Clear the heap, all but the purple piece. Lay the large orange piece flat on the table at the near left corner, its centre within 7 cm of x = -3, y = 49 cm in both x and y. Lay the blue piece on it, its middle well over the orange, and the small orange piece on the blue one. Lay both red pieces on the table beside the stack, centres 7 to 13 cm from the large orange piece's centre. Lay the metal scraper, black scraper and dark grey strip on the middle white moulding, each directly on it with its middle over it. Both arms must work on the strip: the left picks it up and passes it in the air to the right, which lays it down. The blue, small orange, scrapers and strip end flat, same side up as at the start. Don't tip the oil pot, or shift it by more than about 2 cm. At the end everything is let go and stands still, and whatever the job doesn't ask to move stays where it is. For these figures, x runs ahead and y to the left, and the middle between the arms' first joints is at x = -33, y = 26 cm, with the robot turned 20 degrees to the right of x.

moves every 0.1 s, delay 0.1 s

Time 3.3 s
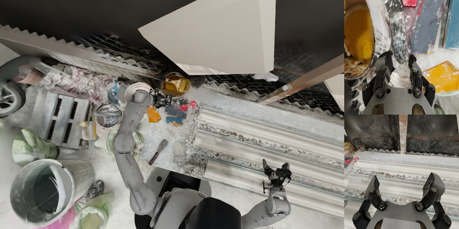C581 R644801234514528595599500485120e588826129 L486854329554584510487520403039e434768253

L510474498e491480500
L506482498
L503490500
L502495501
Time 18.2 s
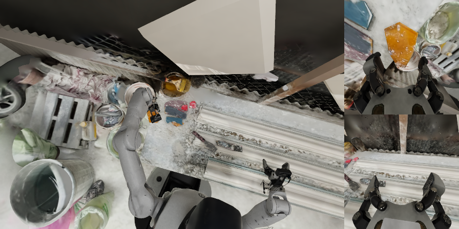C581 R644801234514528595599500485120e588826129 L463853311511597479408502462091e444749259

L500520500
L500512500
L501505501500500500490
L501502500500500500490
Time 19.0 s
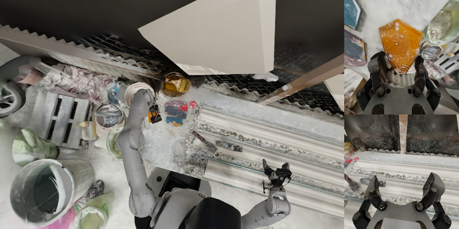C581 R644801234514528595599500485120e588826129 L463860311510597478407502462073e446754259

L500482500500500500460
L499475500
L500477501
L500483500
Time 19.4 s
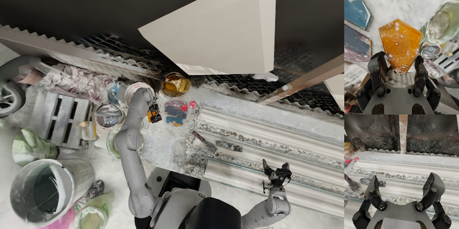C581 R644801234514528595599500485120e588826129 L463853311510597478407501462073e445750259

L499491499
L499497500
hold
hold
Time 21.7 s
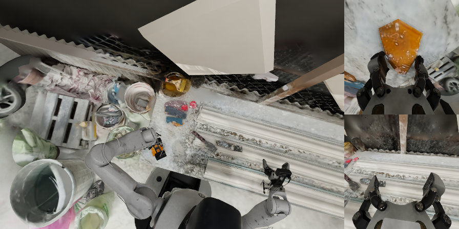C581 R644801234514528595599500485120e588826129 L469860253511597478410501457073e413742240

L501500501501500500516
L501500500500500500513e505494504
Le505494504
hold
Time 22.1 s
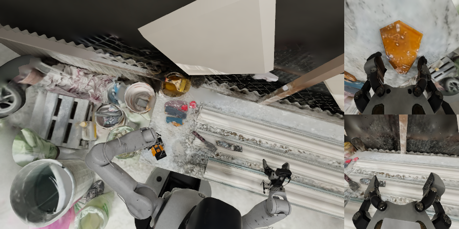C581 R644801234514528595599500485120e588826129 L469860253511597479410501457087e414741240

hold
hold
hold
L500492500
L500484501501498500500
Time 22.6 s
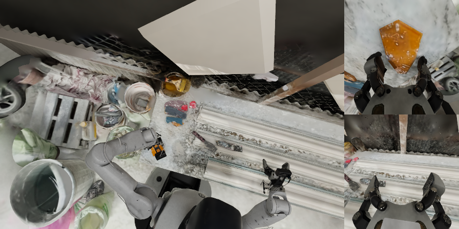C581 R644801234514528595599500485120e588826129 L469859253511597479410501457087e414741240

L509475513502487501494
L516469525503477502494e499490496
L525477546505472502488e521482516
L528489558505470503491
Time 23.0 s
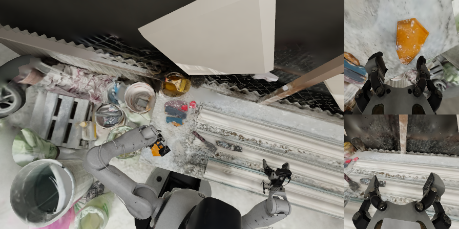C581 R644801234514528595599500485120e588826129 L474850260514598484424500435081e413738239

L528497561504469505488
L527501557502468506492
L524502553502470506491
L522501550503472506494
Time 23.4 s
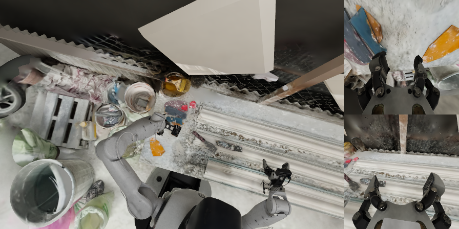C581 R644801234514528595599500485120e588826129 L485848284513599494463499407067e430733250

L516501535502480504495
L511500522502488502500e515507508
L504501510501494501500e504506503
L503500503
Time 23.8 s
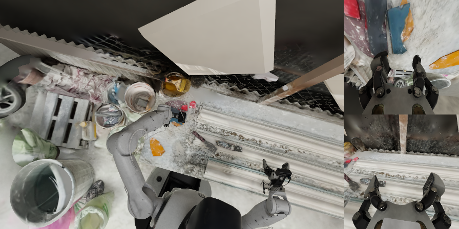C581 R644801234514528595599500485120e588826129 L491848297509600499489500401061e441734256

hold
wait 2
L501507500
L500514500500501500500
L498521500
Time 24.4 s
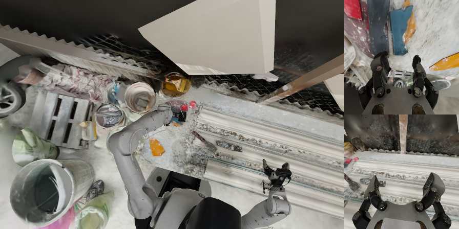C581 R644801234514528595599500485120e588826129 L491850297509600499489500401061e442735256

L499525500
L499519500
L499512499
L501505501500500500494
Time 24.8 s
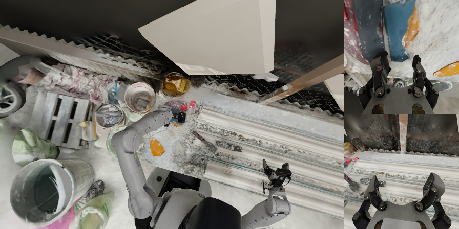C581 R644801234514528595599500485120e588826129 L491858297509600499489500401061e444740258

L501502500500500500494
L501500500500500500460
L500500500500500500460
L499499496500500500460
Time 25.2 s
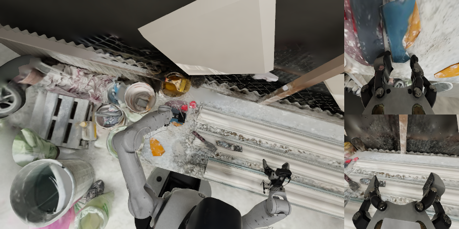C581 R644801234514528595599500485120e588826129 L491859297509600499489500401048e445740258

L497497493500500500460
L495486493500500500460
L495476495
L498475497e483492492
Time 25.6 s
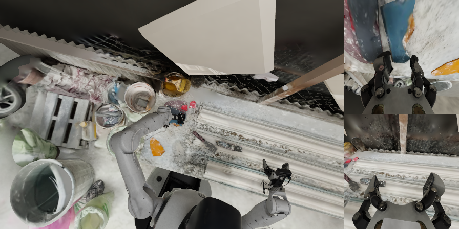C581 R644801234514528595599500485120e588826129 L490855295508600499489500401048e442738257

L499479498e485495493
L501488499
L502495500
hold
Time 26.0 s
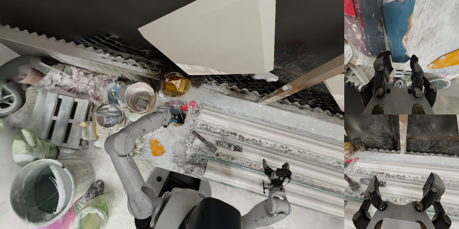C581 R644801234514528595599500485120e588826129 L490848294509600499489500401048e437735255

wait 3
L496500495500505500490
L493500490500509500490
L484501478499517500490
L478501468500526500490
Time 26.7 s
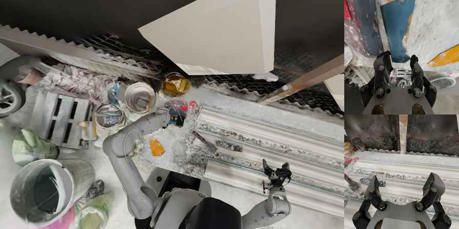C581 R644801234514528595599500485120e588826129 L487848291508600498477500403048e434735253

L473501460499530500490
L473500457499533500490
L473500457499533500490
L474500456498532499490
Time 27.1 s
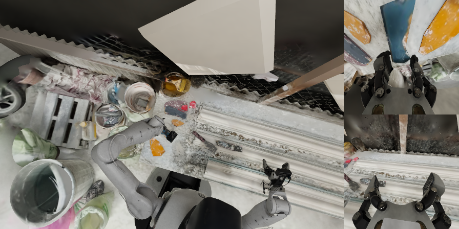C581 R644801234514528595599500485120e588826129 L476848276505600495435500424048e420737245

L477505461499531499490
L480510466499530499490
L487519475498517499490e498498497
L492526484498504500490e510493510
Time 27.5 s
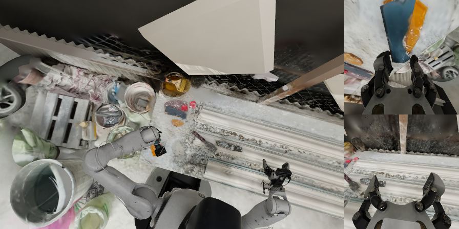C581 R644801234514528595599500485120e588826129 L467851262504600493409501458048e409741236

L493521493
L495514497
L498507500
L499502501e511489508
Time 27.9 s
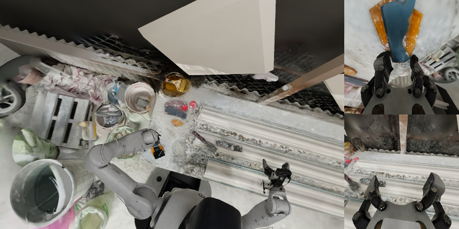C581 R644801234514528595599500485120e588826129 L465858259503600491408500460048e413739239

L500501501501500500516e512486508
L497500502501501501516
L499500499500500500513
hold
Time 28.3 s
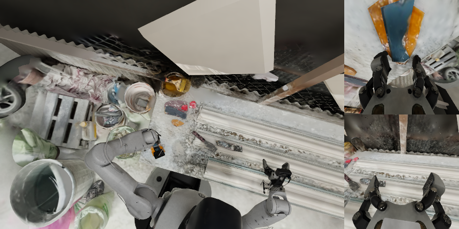C581 R644801234514528595599500485120e588826129 L465859259503600492408500460061e415736241

Le504496503
Le504496503
hold
hold
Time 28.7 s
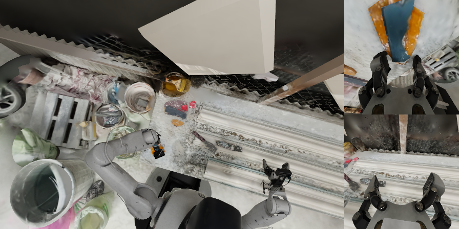C581 R644801234514528595599500485120e588826129 L465859259504600492408500460062e416736241

hold
hold
hold
L500493500
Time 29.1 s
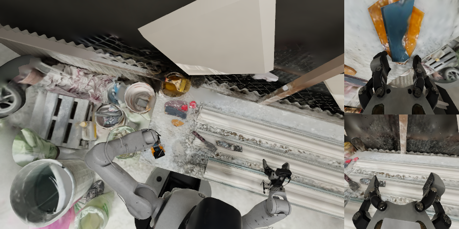C581 R644801234514528595599500485120e588826129 L465859259504600492408500460062e416735241

L500486500
L514479511499492500500e508486503
L528474522499484499500e521482512
L542481540501483499500
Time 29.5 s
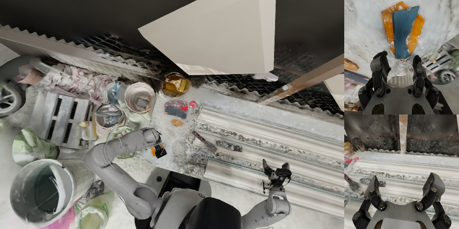C581 R644801234514528595599500485120e588826129 L469852261505599490413499451062e418733242

L550492546500481500500
L553499547500480500495
L554501546500479499495
L548502542500480499495
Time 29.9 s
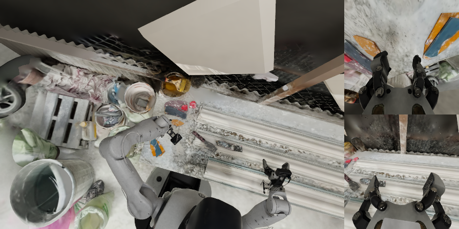C581 R644801234514528595599500485120e588826129 L489849278509599491432499427060e436730252

L543502538500482499500
L529501526500488499500
L519501517501493500500
L508501508501497500500
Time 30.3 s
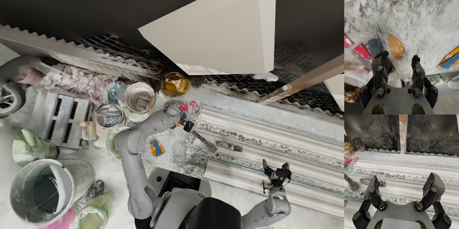C581 R644801234514528595599500485120e588826129 L505849291512599492450499413056e451733258

L503500503
hold
Le504498500
Le504498500
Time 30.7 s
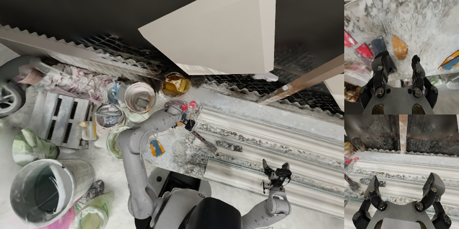C581 R644801234514528595599500485120e588826129 L506849292512599493451500413056e453734258

hold
hold
hold
L500507501500499500500
L500514501500497500500
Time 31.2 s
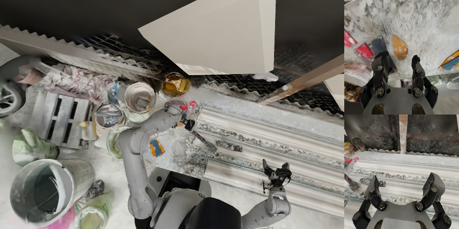C581 R644801234514528595599500485120e588826129 L506849292512599494451500413056e453734258

L498521501
L498525501
L499519500
L500512500
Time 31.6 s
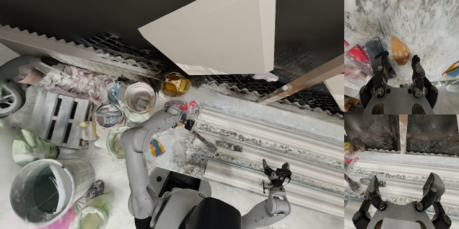C581 R644801234514528595599500485120e588826129 L506857292512599494453500412056e455738260

L501505501500500500495
L501502501500500500495
L501500501500500500460
L501500501500500500460
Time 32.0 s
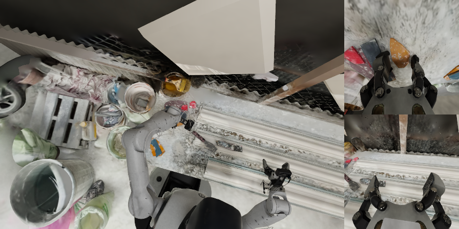C581 R644801234514528595599500485120e588826129 L505860292512599494453500412048e456740260

L501496500500500500460
L501492500500500500460
L500483500500500500460
L499475501
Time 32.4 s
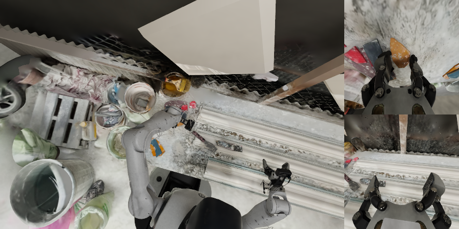C581 R644801234514528595599500485120e588826129 L506857292512599493453500412044e456738260

L499477502
L499482502
L498492500
L499497500
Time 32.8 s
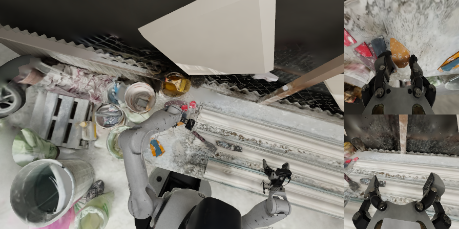C581 R644801234514528595599500485120e588826129 L506849293512599494453500412044e454733258

L498500500
hold
hold
hold
hold
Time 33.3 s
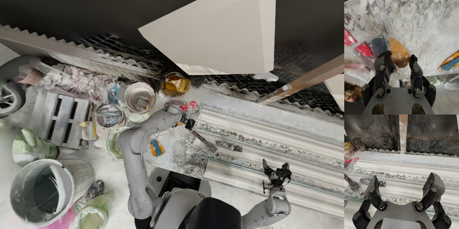C581 R644801234514528595599500485120e588826129 L506849292512599493453500412044e453733258

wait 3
L496500495500502500490
L492500490500503500490
L482500476500507500490
L473500465500511500490
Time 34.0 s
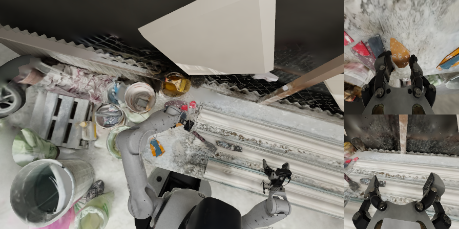C581 R644801234514528595599500485120e588826129 L503849290511599494450500414044e450732257

L465500453498514499490
L462499448499516499490
L460499446499515499490
L462499445498515499490
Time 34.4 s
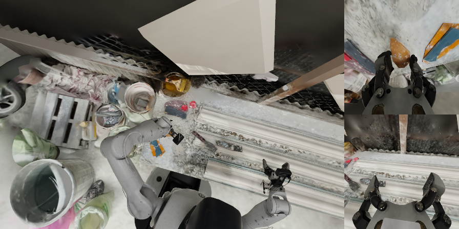C581 R644801234514528595599500485120e588826129 L487849272509599492432500427044e433729251

L464502448498516500490
L467505452499517499490
L479512467499509499490
L491519480e501503502
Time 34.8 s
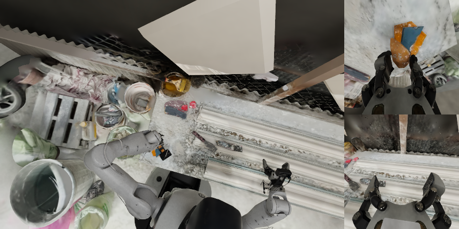C581 R644801234514528595599500485120e588826129 L472851253507599489417500444044e417731241

L496516493e510499509
L496511496
L499506500
L500502501
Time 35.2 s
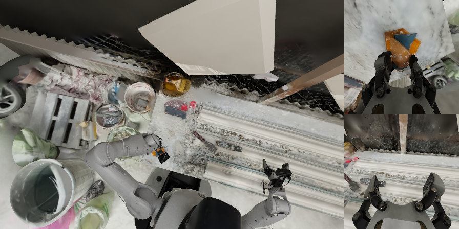C581 R644801234514528595599500485120e588826129 L470857250507599488417500444044e418732242

L501500501500500500516
L501500500500500500516
L501500500500501500513e505495503
Le505495503
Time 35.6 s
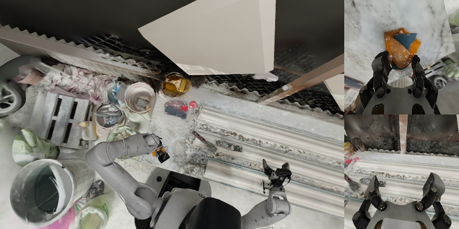C581 R644801234514528595599500485120e588826129 L470857250508599488417500444057e418732242

hold
hold
hold
L500493500500499500500
L500485501
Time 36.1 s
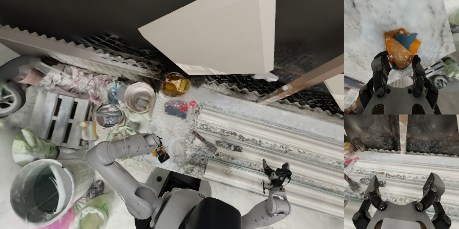C581 R644801234514528595599500485120e588826129 L470856250507599488417499444058e419731242

L508480518498491496500
L514479535496483493500
L518486558497479492505e512497509
L522494567497478491505e523502520
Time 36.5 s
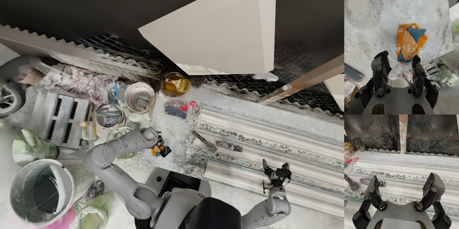C581 R644801234514528595599500485120e588826129 L474849259516597484428501431059e418730241

L520500571497478492506
L520502568497478492500
L520502568498478491505
L521502567499477490500
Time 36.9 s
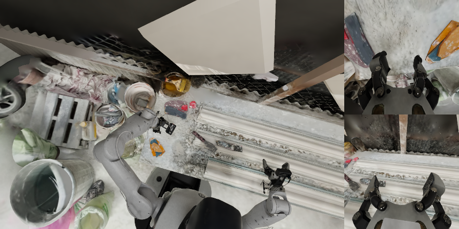C581 R644801234514528595599500485120e588826129 L484848287535593488456505410066e428733249

L518502561499479491500
L516502554499481492500
L511502537500487495500
L507503522500493497500
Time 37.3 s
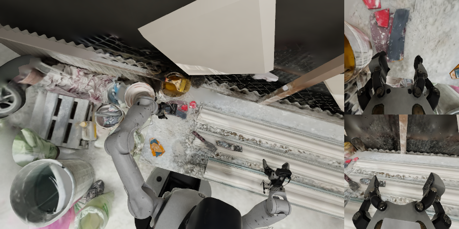C581 R644801234514528595599500485120e588826129 L491848311549587499485507401069e437740256

L504502509499497499500
L502501502
L502500500e497502499
L502500500
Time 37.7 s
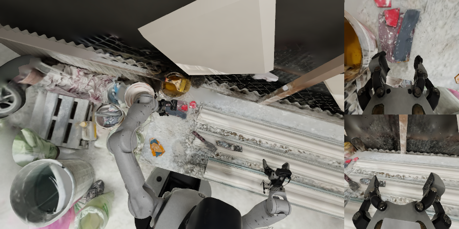C581 R644801234514528595599500485120e588826129 L492848315550587500490506401069e439743257

hold
hold
hold
hold
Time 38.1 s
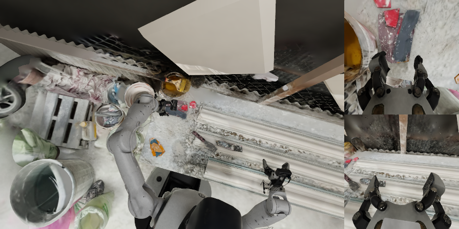C581 R644801234514528595599500485120e588826129 L492848315550587500490506401069e439743257

hold
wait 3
L500507500
L501514500498500500500
L501521499
